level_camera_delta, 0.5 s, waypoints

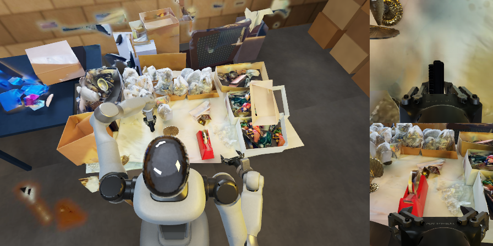R 299 1189 506, -22 58 78, 96 -2 29, 102. L -223 1323 772, 0 100 0, -96 0 -29, 32. Camera 1368, 2 86 52, 100 -2 0

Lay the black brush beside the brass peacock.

L592385461500500500477
